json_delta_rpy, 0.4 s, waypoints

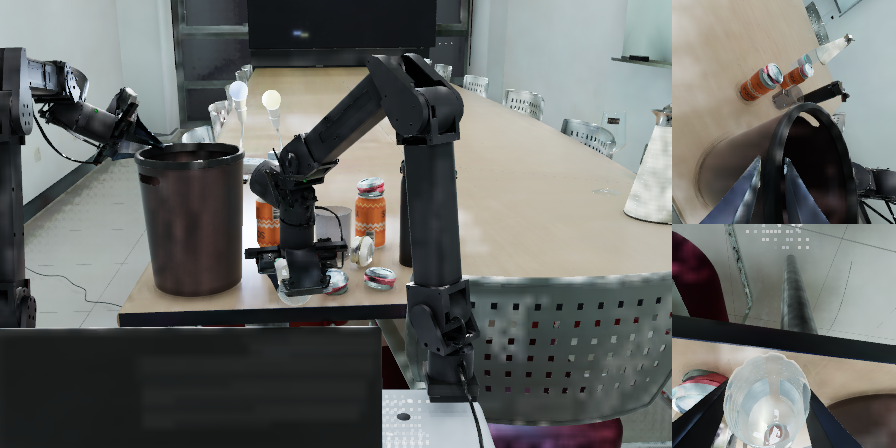R 280 -76 36, 33 6 -94, -19 98 -1, 60. L 438 189 244, 37 -80 -46, -41 -59 70, 19. Camera -854 -151 488, 96 0 -29, 0 -100 -1

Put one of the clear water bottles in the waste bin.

{"right": {"position": {"x": -1.2, "y": 0.9, "z": -2.9}, "rotation": {"roll": 0.3, "pitch": 0.4, "yaw": 0.0}, "grip": 0.42}, "left": {"position": {"x": -0.2, "y": 0.0, "z": 0.1}, "rotation": {"roll": 0.0, "pitch": 0.1, "yaw": 0.0}, "grip": 0.16}}
